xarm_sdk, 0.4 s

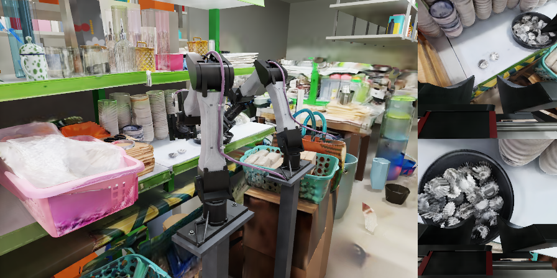R 464 -388 34, 66 19 -73, 25 -97 -2, 57. L 383 -7 109, 79 -45 -42, -49 -87 0, 56. Camera -403 723 434, 62 -72 -29, -76 -65 0
right.set_servo_cartesian([463.7, -388.4, 34.1, -178.6, -43.3, 13.8])
right.set_gripper_position(556)
left.set_servo_cartesian([383.3, -7.2, 109.1, -179.6, -65.3, -29.9])
left.set_gripper_position(549)

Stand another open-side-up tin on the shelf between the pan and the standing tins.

right.set_servo_cartesian([468.2, -392.1, 39.4, -180.0, -43.8, 14.6])
right.set_gripper_position(547)
left.set_servo_cartesian([364.4, -1.1, 122.6, -180.8, -65.3, -28.4])
left.set_gripper_position(543)
